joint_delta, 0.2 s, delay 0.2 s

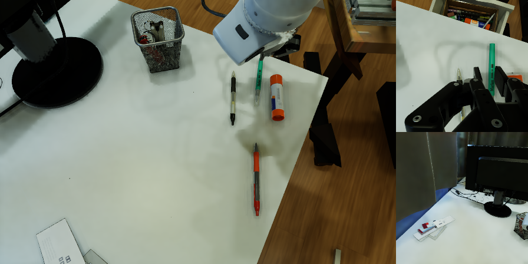R joints 42 34 14 -115 -25 125 -12, 386 -312 85, -42 2 -91, 7 100 -1, 24. Camera 811 -398 544, -46 -4 -89, -8 100 0

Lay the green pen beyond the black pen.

R503483509474514513523501
